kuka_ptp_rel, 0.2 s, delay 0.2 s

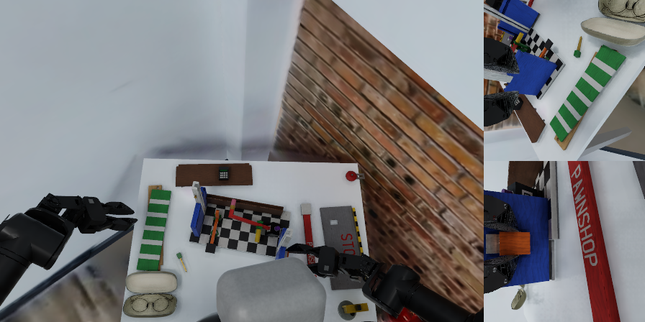R joints 1 -72 46 -116 150 6 -26, 268 -117 72, 17 85 -51, -98 21 1, 32. L joints -75 102 -81 -119 -124 -34 50, 351 350 225, 20 -56 -80, 85 51 -15, 24. Camera 75 47 1248, 41 -1 -91, 1 -100 2

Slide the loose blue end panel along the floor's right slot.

R: PTP_REL {A1 0.13, A2 -0.06, A3 -0.01, A4 -0.07, A5 0.06, A6 0.07, A7 0.11}
R: GRIP(44.2)
L: GRIP(24.8)
